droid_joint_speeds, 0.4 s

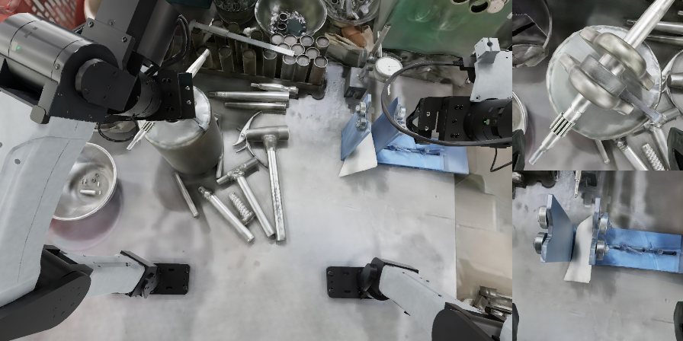R joints -12 76 97 -84 -7 -11, 274 -303 307, 46 2 -89, 1 -100 -2, 98. L joints -26 91 114 -92 -19 -29, 299 176 320, 44 14 -89, 13 -99 -10, 92. Camera 53 -2 730, 30 2 -95, 2 -100 -1

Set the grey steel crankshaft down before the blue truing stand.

[0.00, 0.00, 0.00, 0.00, 0.00, 0.00, 0.00, -0.44, 0.24, 0.20, -0.04, -0.49, -0.74, 0.08]
